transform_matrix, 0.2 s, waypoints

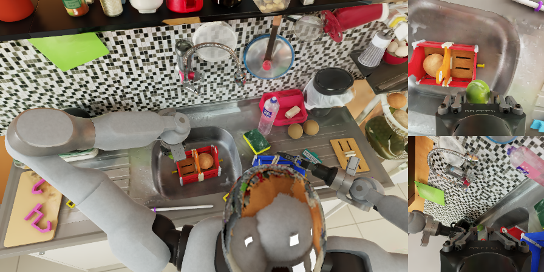R 382 -137 309, 44 89 -11, 43 -32 -84, 16. L 393 266 206, 23 12 -97, -46 89 0, 46. Camera -108 80 1127, 54 7 -84, 12 -99 0
right matrix: 0.788 0.434 0.437 0.382 -0.320 -0.317 0.893 -0.137 0.526 -0.843 -0.111 0.309; gripper: 0.016
left matrix: -0.858 -0.458 0.233 0.393 -0.443 0.889 0.118 0.266 -0.261 -0.002 -0.965 0.206; gripper: 0.046

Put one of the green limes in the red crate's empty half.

right matrix: 0.787 0.436 0.436 0.382 -0.320 -0.317 0.893 -0.137 0.527 -0.842 -0.110 0.309
left matrix: -0.873 -0.426 0.237 0.392 -0.411 0.905 0.109 0.218 -0.261 -0.002 -0.965 0.193; gripper: 0.033
